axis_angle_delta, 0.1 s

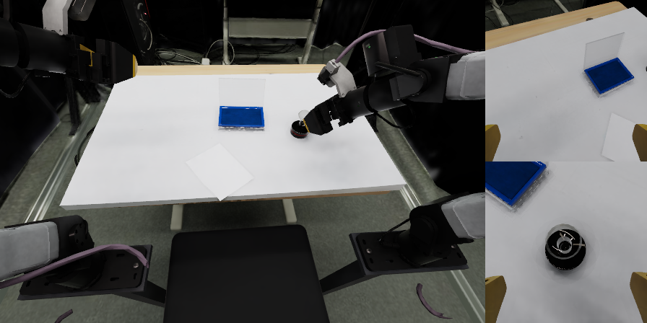R 306 -188 97, 53 37 -76, 57 -82 0, 91. L 307 254 233, 66 -51 -55, -52 -84 17, 94. Camera -100 48 462, 59 -7 -80, -7 -100 3

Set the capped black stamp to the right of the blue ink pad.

right position: 0.2 0.3 0.6; rotation: 0.49 -0.39 0.77 1.5; gripper: 9.2
left position: 0.0 0.0 0.0
